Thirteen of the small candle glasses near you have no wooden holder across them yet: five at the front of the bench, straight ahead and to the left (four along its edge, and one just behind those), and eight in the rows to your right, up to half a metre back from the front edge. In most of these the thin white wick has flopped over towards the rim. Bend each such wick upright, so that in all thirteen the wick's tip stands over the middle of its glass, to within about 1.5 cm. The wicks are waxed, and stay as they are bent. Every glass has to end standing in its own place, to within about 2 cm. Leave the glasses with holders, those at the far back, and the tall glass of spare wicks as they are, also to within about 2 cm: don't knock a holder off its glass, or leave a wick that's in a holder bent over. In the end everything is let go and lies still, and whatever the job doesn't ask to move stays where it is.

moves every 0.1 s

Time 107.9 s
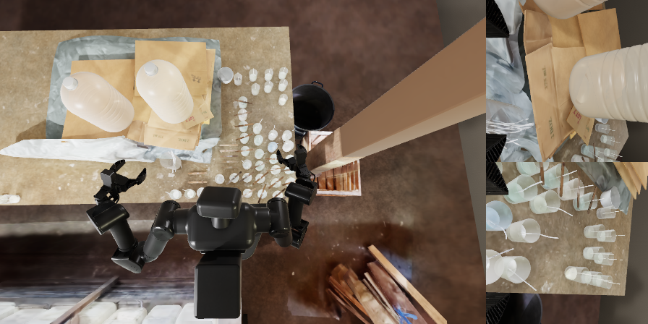C581 R559822324477559578596499528105e557811204 L367789295528558577593502465106e378790185

R496504506501498496500e503499501
R484514519502495488500e509497502
R469522526503491483500e514496503
R465520519503490487500e512496502
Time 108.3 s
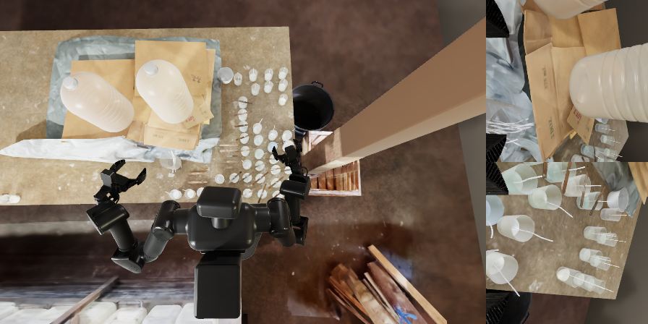C581 R553826332482558579592482534105e560810205 L367789295528558577593502465106e378790185

R479512506501494494500e506498499
R494506499
hold
hold
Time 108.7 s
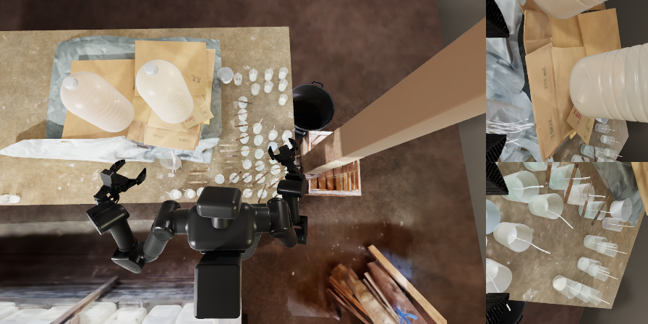C581 R549829333481559579590479537105e561810204 L367789295528558577593502465106e378790185

hold
hold
R501502500500500500460
R501503500500500500460
R502506500499500500460
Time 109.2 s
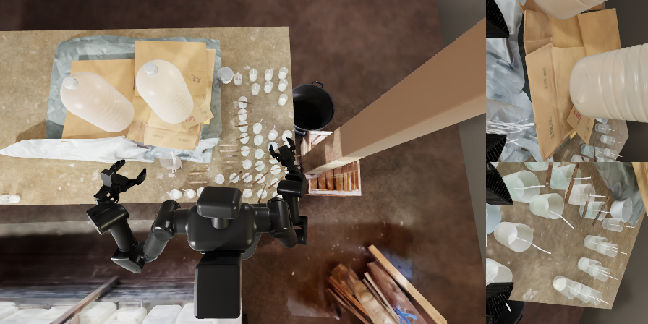C581 R549829333481559579590479538079e561810204 L367789295528558577593502465106e378790185

R503507500500500500460
R503509501500500500461
R504511500499501501471e504497496
R505520501499501501483e504496493
